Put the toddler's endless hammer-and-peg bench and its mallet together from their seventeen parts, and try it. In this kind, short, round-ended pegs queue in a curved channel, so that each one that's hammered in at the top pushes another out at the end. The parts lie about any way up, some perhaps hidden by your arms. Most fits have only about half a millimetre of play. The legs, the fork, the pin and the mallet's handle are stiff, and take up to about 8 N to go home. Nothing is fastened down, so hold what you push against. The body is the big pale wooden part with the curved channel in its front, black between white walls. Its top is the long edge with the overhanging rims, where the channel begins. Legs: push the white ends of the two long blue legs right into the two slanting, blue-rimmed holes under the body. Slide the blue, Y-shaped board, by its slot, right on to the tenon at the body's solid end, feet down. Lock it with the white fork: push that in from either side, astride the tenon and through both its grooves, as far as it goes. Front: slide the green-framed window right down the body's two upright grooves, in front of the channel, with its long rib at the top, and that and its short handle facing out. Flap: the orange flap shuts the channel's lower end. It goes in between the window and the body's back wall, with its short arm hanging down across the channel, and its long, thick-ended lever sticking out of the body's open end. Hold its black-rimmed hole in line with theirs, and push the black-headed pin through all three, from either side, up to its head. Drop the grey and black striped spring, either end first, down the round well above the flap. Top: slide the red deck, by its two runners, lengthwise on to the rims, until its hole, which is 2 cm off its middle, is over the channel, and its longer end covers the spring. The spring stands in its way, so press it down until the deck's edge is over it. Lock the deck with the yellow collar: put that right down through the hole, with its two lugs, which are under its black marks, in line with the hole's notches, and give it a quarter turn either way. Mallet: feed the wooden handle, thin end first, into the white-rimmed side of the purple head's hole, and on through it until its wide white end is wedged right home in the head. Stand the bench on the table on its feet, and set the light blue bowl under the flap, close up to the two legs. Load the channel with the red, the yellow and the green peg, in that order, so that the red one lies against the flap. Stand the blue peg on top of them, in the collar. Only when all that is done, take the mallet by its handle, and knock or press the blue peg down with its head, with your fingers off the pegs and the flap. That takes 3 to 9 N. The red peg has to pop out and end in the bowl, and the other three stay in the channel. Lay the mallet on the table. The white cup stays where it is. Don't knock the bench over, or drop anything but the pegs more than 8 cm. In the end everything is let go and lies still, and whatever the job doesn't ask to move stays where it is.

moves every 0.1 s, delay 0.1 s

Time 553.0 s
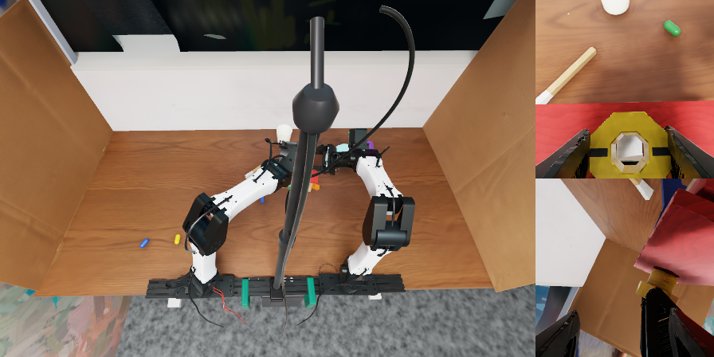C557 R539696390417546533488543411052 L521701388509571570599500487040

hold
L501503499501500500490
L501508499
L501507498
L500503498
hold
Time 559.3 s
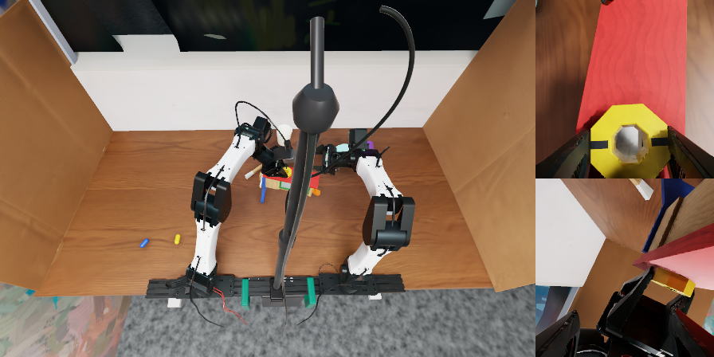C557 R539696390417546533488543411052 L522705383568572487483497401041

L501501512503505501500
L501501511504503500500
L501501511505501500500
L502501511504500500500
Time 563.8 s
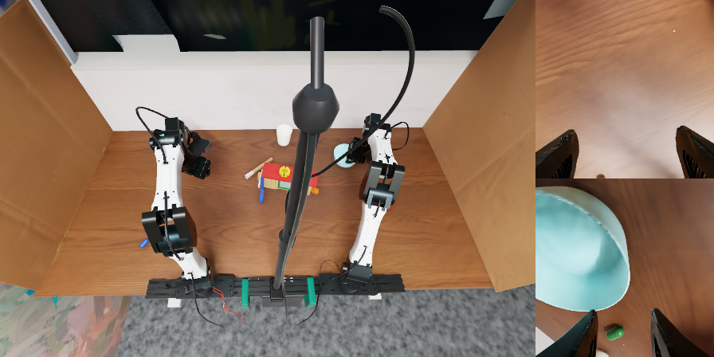C557 R591731418480595525470519406030 L441696375514594530595495470056

R502510498 L458496469505458500500
R501507499 L461498468506459500500
R501503500 L464500467507460500500
L469501468508463499500
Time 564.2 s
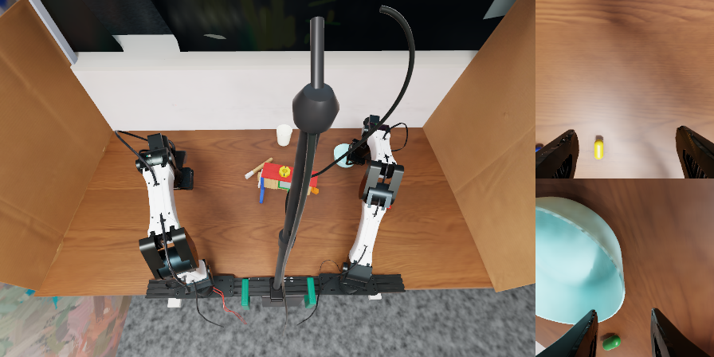C557 R592733417481595523471517406030 L427698363495594533599501513056

L473501470508466499500
L482502477508475499500
L488502482507482499500
L495499492507490498500
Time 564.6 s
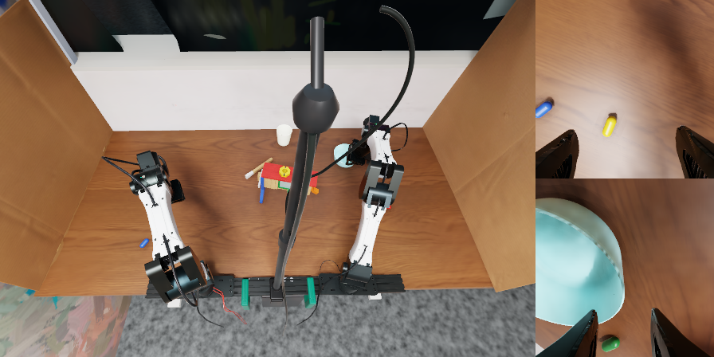C557 R592733417481595523471517406030 L419701352482593532591503541056

L500495500506495497500
L503493505506498497500
L504493506506499497500
L504493507506499497500
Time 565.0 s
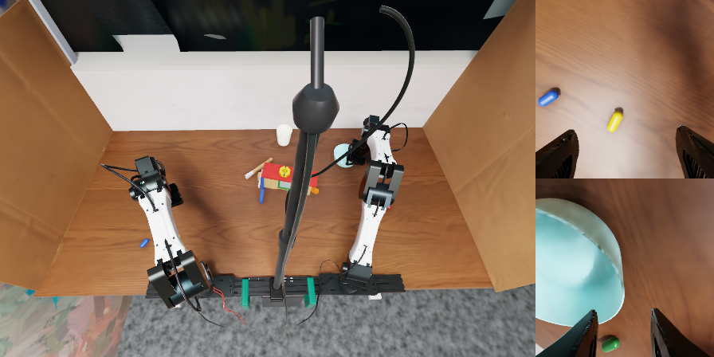C557 R592734417481595523471517406030 L417702350480593531589504546056

L505493507506500497500
L505493506506500497500
L504494505505501497500
L503496503503501498500
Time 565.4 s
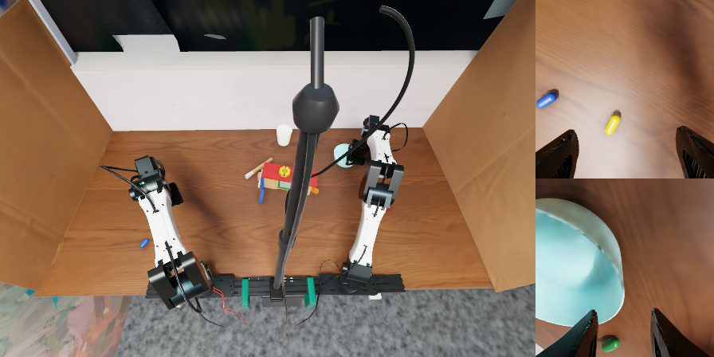C557 R592734417481595523471517406030 L418700351480592535588501547056

L502498503
L501498502
L500498502
L500498501
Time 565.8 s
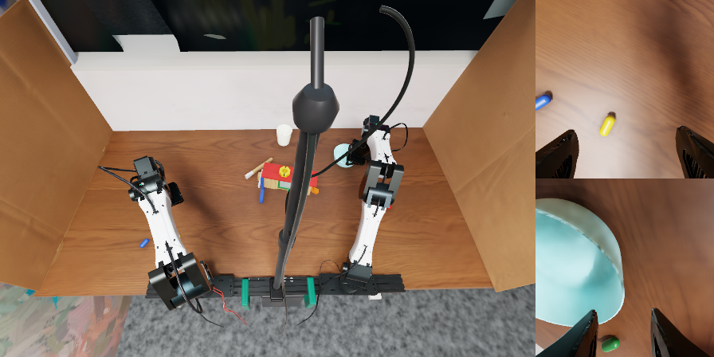C557 R592734417481595523471517406030 L418700352482592536589499546056

L500498501
L499498501
hold
hold
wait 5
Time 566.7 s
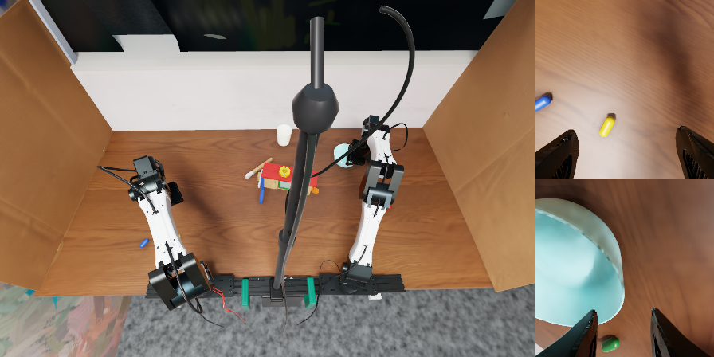C557 R592734417481595523471517406030 L418700352482591536589499546056

hold
R501507503501499501500
R503515505502498501500
R500522505
R496527500499497501500
R494527496497498501500
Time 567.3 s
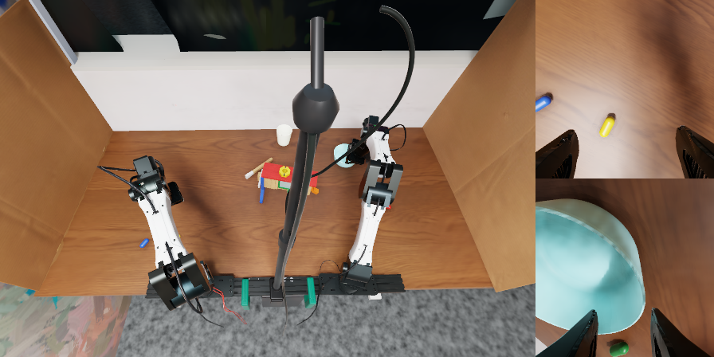C557 R593737422482594527472522406030 L418700352482591536589499546056

R494526495497498502500
R496518495497499502500
R496512494497499501500
R496508493497499501500
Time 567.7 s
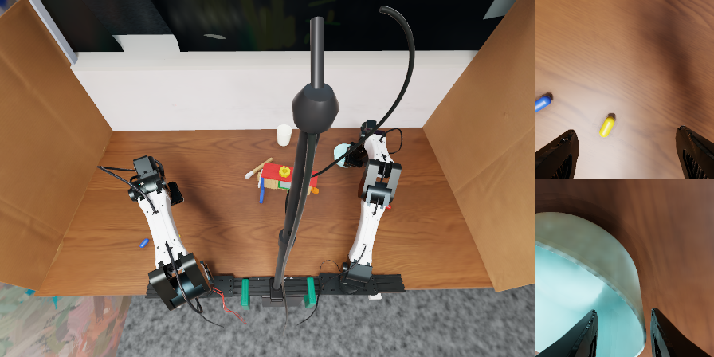C557 R593742422481595527473521406030 L418700352482591536589499546056

R497506493
R497506494
R497506494
R497505494
R497504495
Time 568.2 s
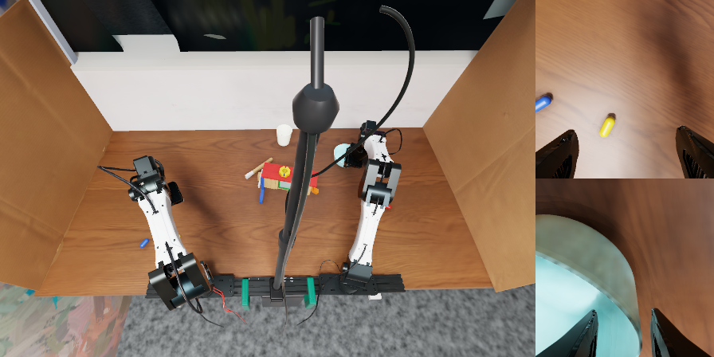C557 R592743421481595525473520406030 L418700352482591536589499546056

R498502497
hold
R499499500500500501470
R499499500500500500470
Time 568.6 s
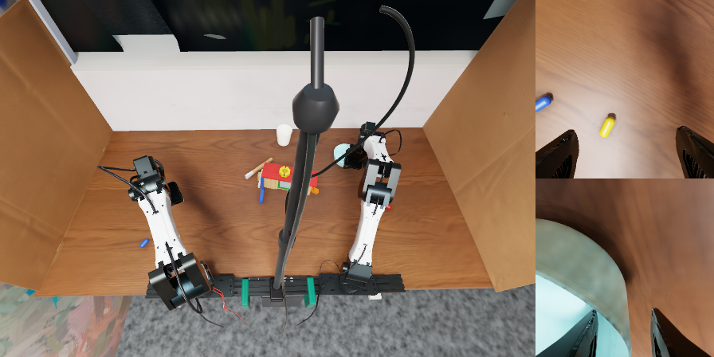C557 R592744420481595524473519406009 L418700352482591536589499546056

R499499500500500500491
hold
hold
hold
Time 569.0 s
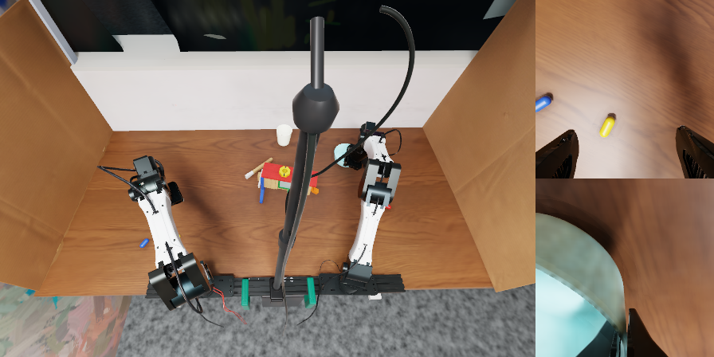C557 R592744420480595525473519406004 L418700352482592536589499546056

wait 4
R500485499501497499496
R500471499501494498496
R497467492502481495496
R496467492506469492496
R494472486508460491496
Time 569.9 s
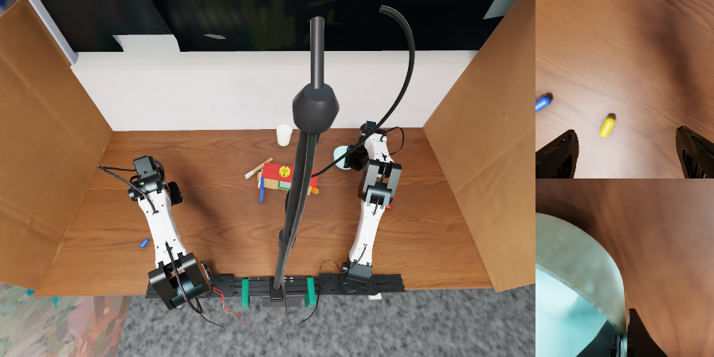C557 R590742414478596515485512402004 L418700352482592536589499546056

R492472482509456491496
R491474475508455492496
R490480471506455493496
R490485469505455495496
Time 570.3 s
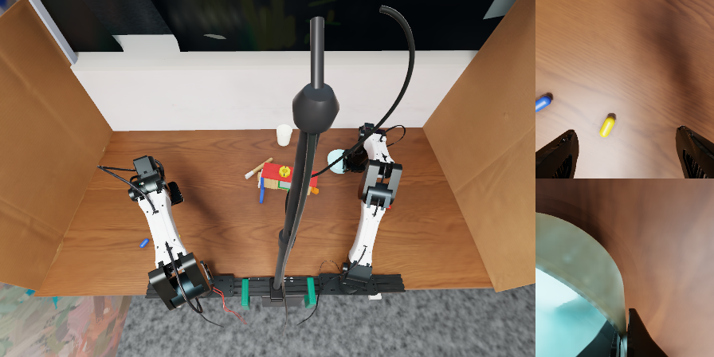C557 R587739405477597506527513405004 L418700352482592536589499546056

R491488467505455496496
R491487467506455498496
R491487466506456499496
R490487467506457500496
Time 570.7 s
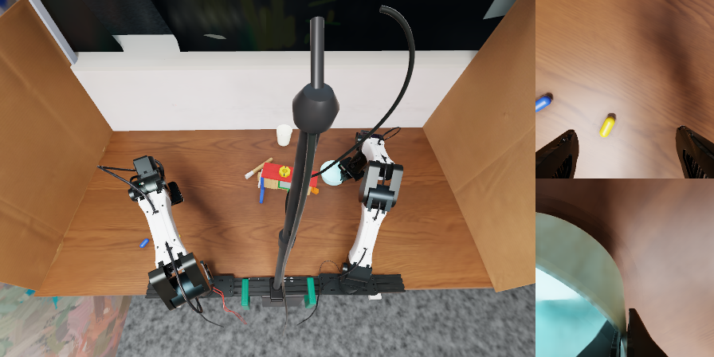C557 R584741392477597494564511424004 L418700352482592536589499546056

R489488468505459502496
R489489471505463502496
R490490475505467503496
R490490477504471504496
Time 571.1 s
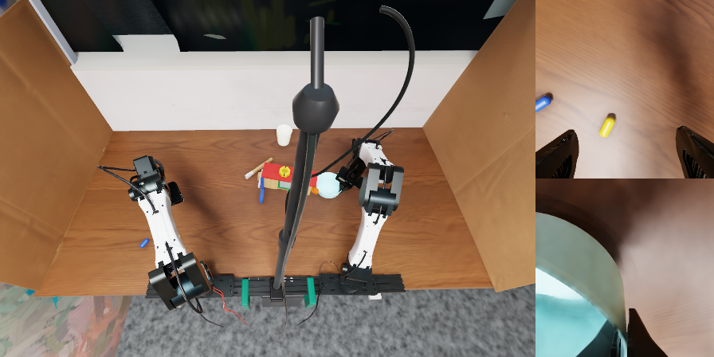C557 R580741380477596484586513451004 L418700352482592536589499546056

R489490478504473504496
R482492482504479504496
R474493485503483504496
R467495497504489503496
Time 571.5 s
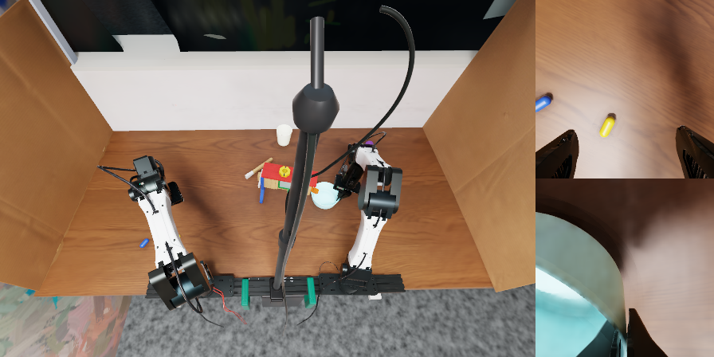C557 R574742372478594476595515472004 L418700352482592536589499546056

R463496507505494502496
R473494510505498502496
R485493508505501502496
R495493507504503502497
